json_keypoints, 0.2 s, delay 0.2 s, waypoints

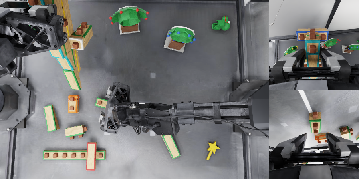R -3 84 63, 13 49 -87, -97 25 0, 51. L 186 170 355, 76 -16 -63, -14 -99 8, 31. Camera -7 -11 712, 9 -1 -100, 2 -100 1
{"right": {"points": [-17.8, 25.5, 166.7, 31.8, 74.7, 62.9, -37.1, 92.6, 62.9]}, "left": {"points": [94.6, 188.6, 430.3, 182.2, 144.5, 356.5, 189.4, 195.1, 352.7]}}

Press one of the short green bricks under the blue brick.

{"right": {"points": [-15.6, 33.8, 152.1, 35.0, 81.4, 47.9, -34.6, 99.8, 47.3]}, "left": {"points": [94.4, 188.8, 429.8, 184.3, 159.9, 355.1, 187.1, 179.7, 353.5]}}
